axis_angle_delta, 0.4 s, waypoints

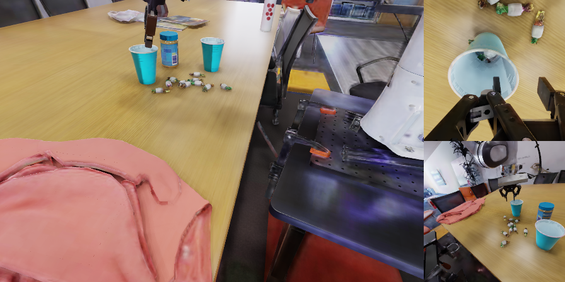R 707 -68 153, 16 11 -98, -63 77 -2, 48. Camera 189 584 378, 31 -74 -60, -90 -43 5

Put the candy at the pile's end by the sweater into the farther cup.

position: -6.7 1.9 -3.7; rotation: 0.10 0.01 -1.00 8.2; gripper: 4.7
